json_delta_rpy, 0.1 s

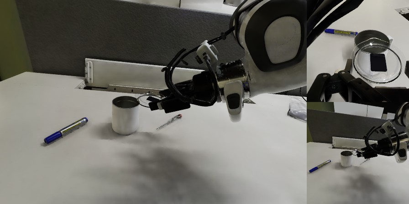R 478 182 125, 33 82 -48, 93 -37 0, 84. Camera 100 223 311, 89 -8 -45, -4 -99 11

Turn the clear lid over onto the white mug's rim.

{"arm": {"grip": 0.78}}
